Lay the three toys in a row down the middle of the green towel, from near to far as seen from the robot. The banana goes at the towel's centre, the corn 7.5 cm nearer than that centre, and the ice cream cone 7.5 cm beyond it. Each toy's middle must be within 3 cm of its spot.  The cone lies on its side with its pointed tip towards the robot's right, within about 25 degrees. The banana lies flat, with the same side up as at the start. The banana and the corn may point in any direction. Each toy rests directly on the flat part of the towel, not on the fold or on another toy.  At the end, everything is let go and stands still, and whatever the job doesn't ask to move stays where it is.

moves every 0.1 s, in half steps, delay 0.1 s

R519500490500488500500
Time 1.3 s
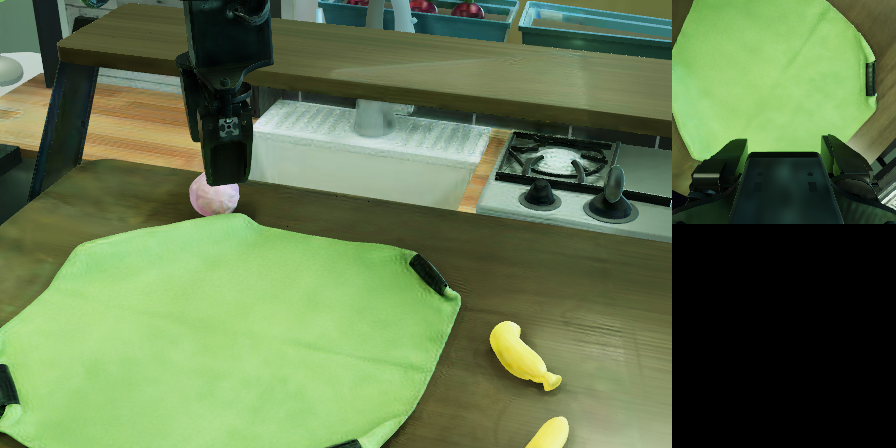C530 R481564384505600502472500596056

R533498483500476502500
R551500475500478502500
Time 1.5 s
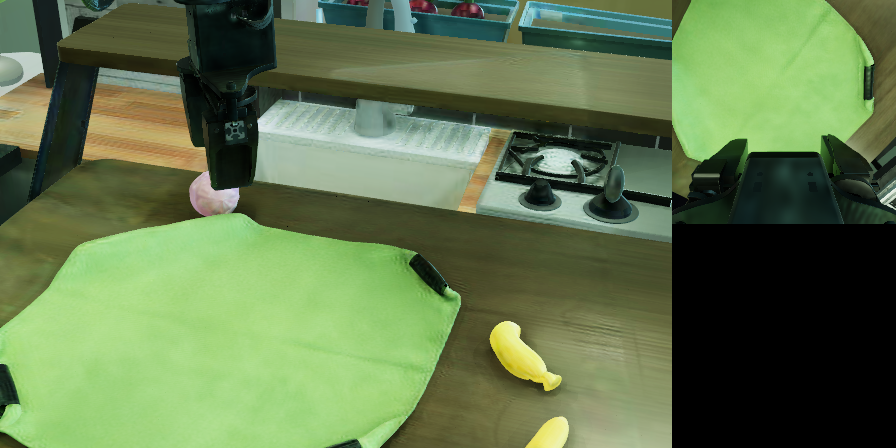C530 R484565382505600500464501593056

R566496470502480500500
R562494471502486500500
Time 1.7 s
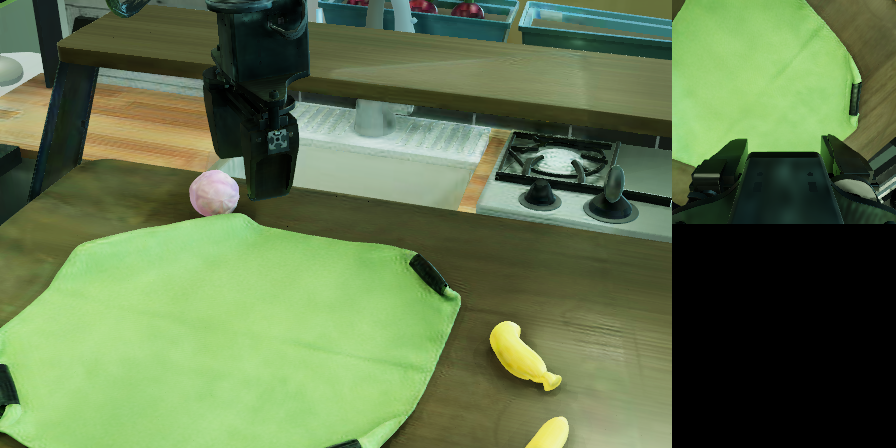C530 R490565379505600500456502590056

R562494469502488502500
R565494467502484502500
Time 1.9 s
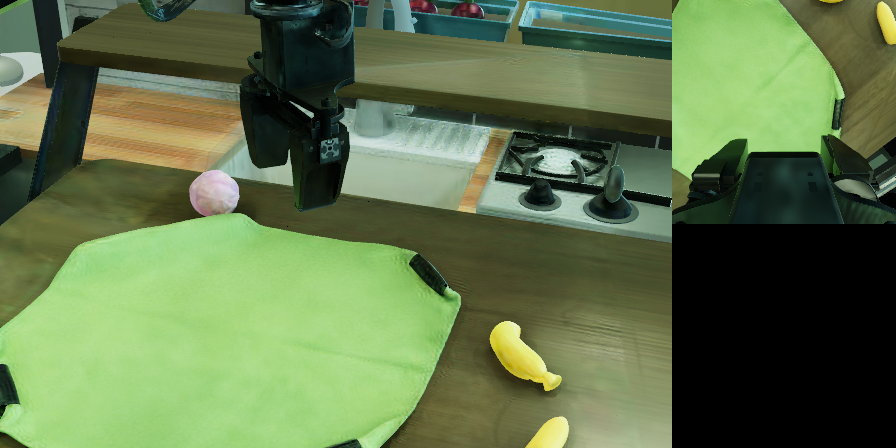C530 R495565376504600500451502587056

R569496466502486500500
R544496479502494500500
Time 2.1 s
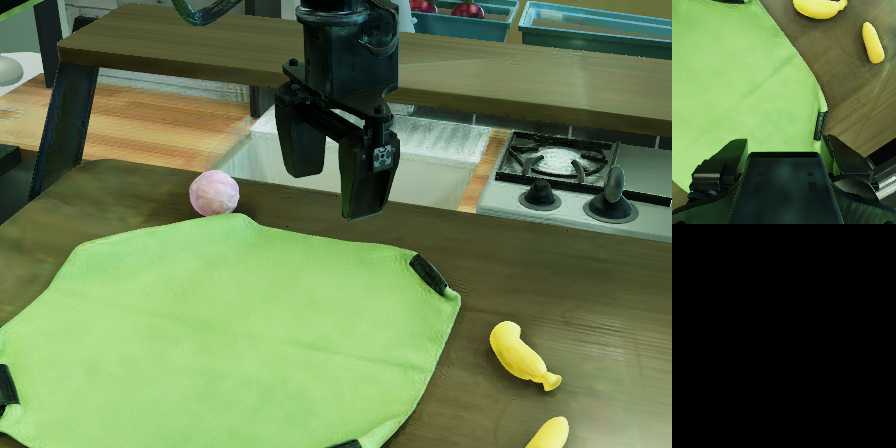C530 R502565373503600500446502584056

R542500479502492502500
R553504473502484502500
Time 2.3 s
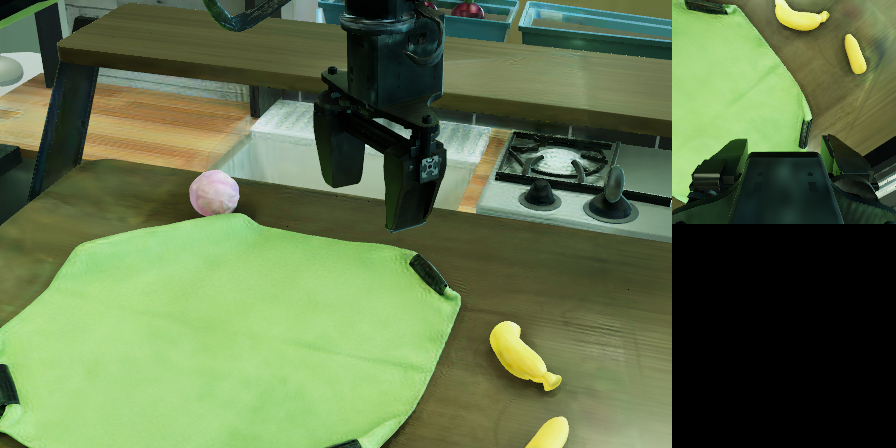C530 R506565371503600500443501582056

R565506467502484500500
R565518465502486502500
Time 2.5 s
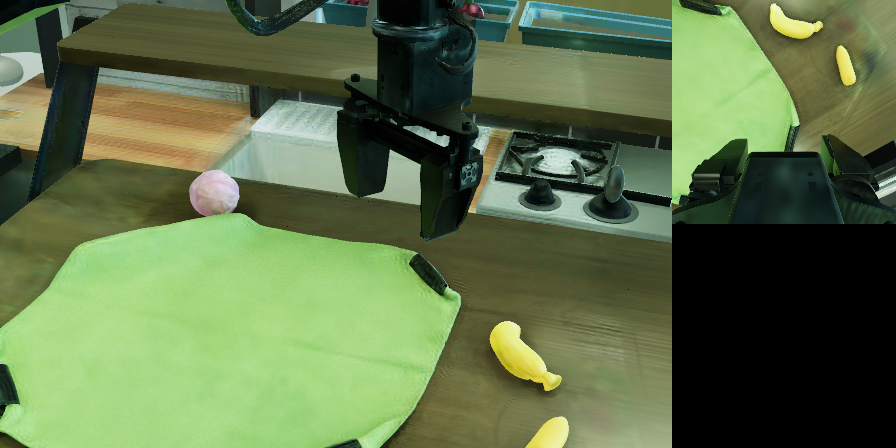C530 R512565368503600501438501578056

R563528467502486502500
R560536468502486502500
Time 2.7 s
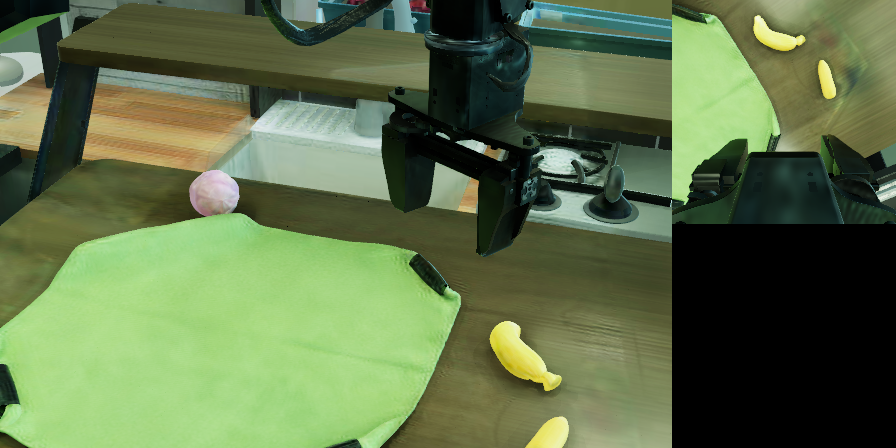C530 R518567364503600503433500574056

R551550475499486504500
R540564478499484504500
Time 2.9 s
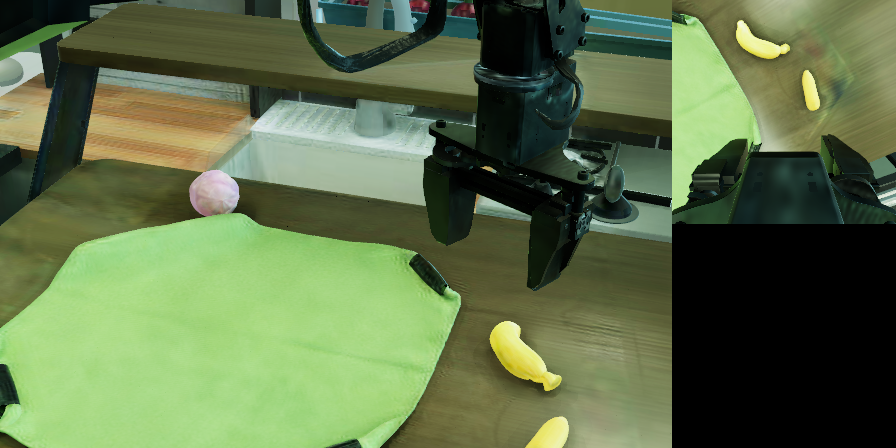C530 R523571362503600503429500570056

R533566483499484504500
R517542489499492504500
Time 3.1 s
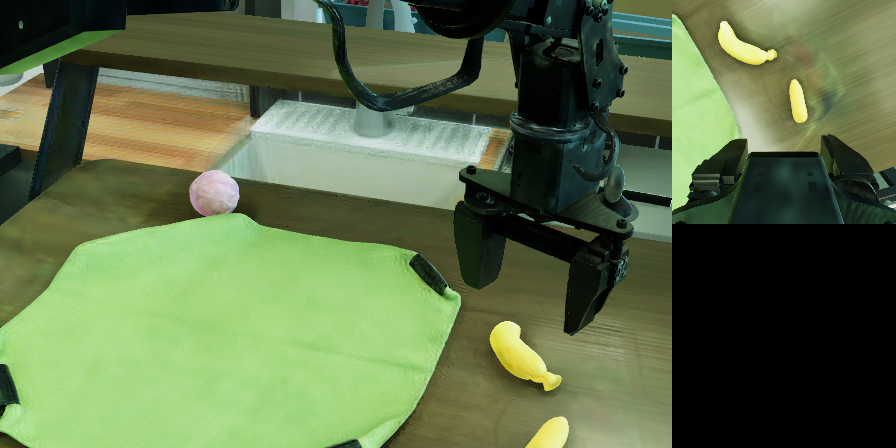C530 R527577360502600503425499566056

R507538495500490502500
R504540501500484500500
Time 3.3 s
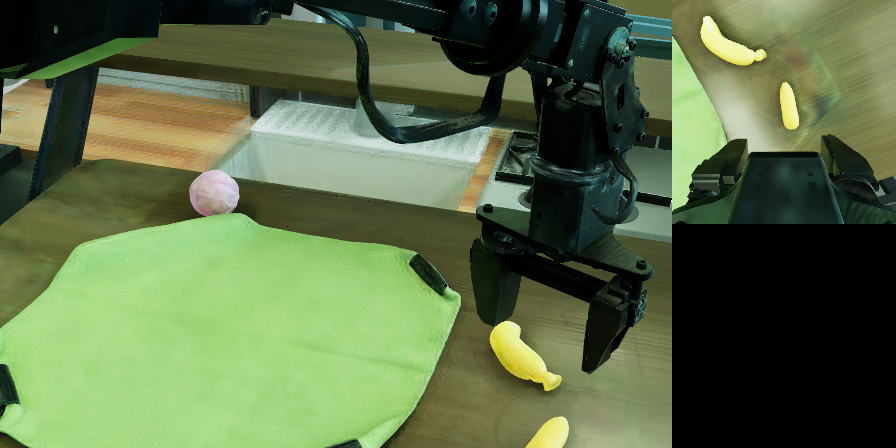C530 R528580359502600503423499564056

R500540502500486502500
R500536502499488504500
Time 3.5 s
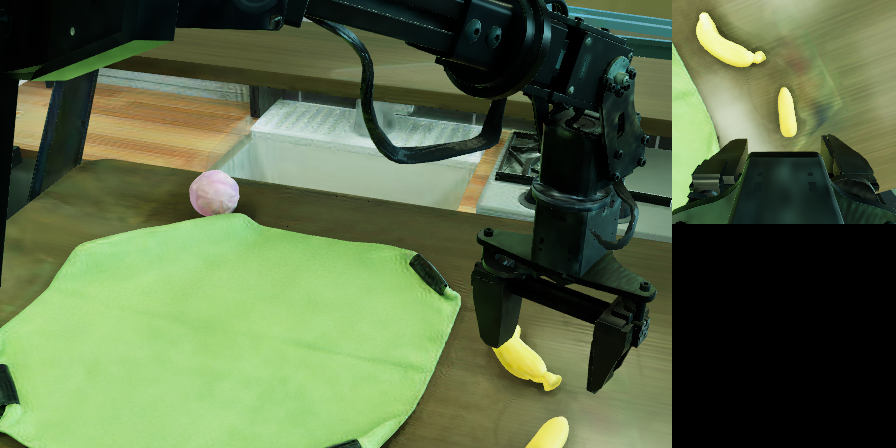C530 R529584359502600503421499561056

R499526504500490502500
R497522503500492502500
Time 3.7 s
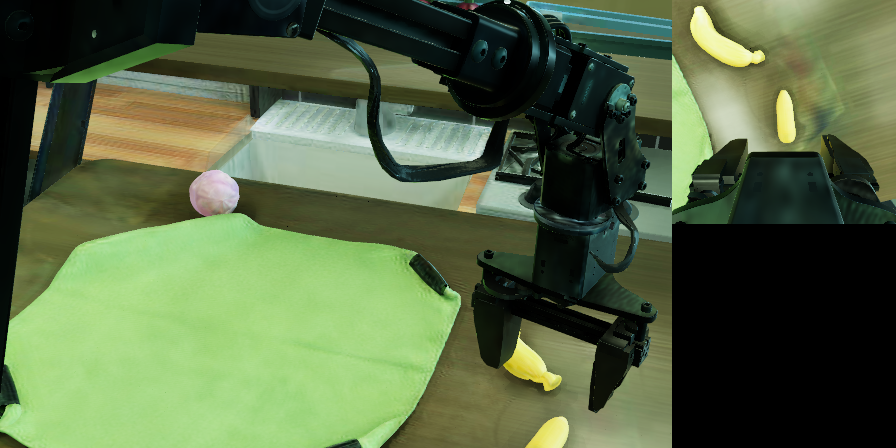C530 R529587359501600503419499559056

R497518505500492502500
R497518505500492502500
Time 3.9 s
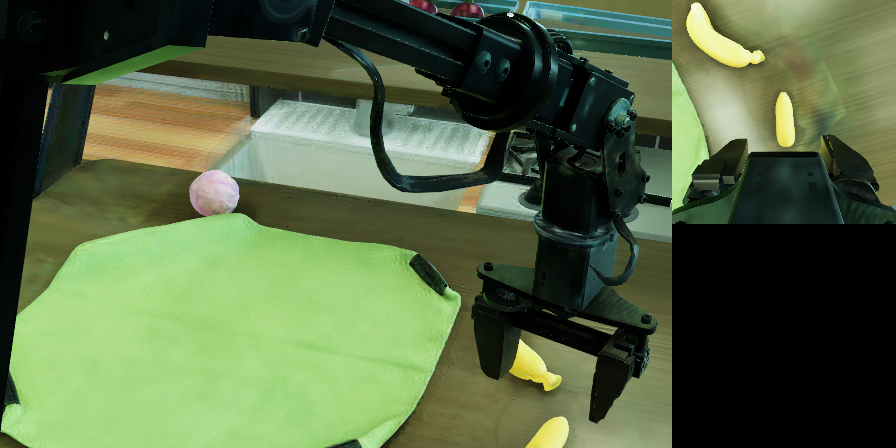C530 R529588359501600502418499557056

R497518505500492500500
R495520503500492500500
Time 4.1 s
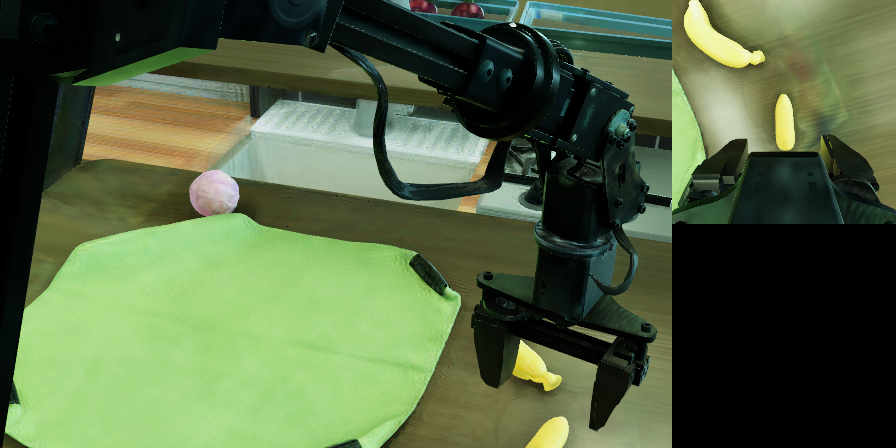C530 R529590359501600502417499556056

R497518505500492502500
R497512505500494502500
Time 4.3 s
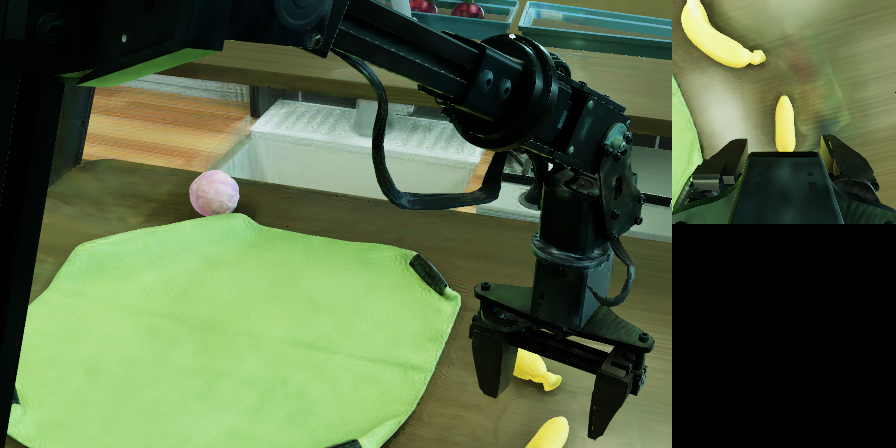C530 R529591358500600502416499554056

R497506505
R499502506
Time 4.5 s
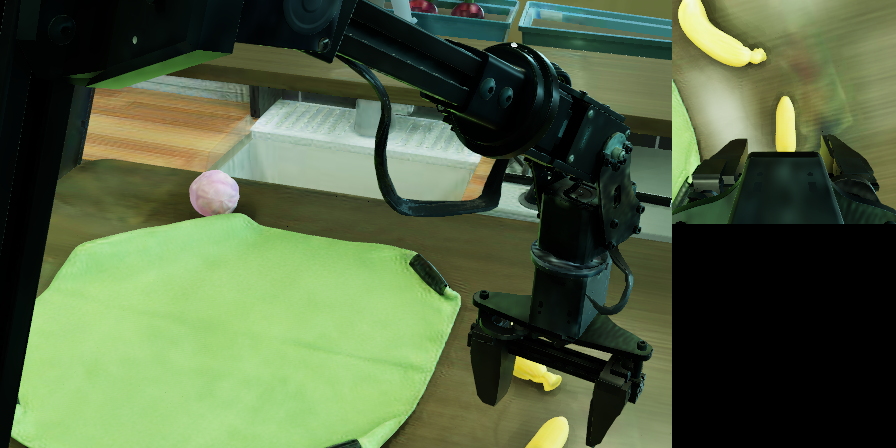C530 R529592358500600502416499554056

R497502505
R497502505
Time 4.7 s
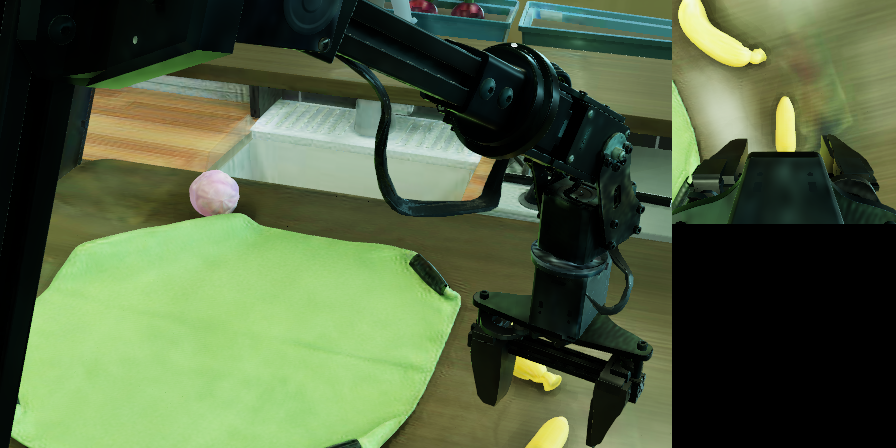C530 R529592358500600502416499554056

R497502505
hold
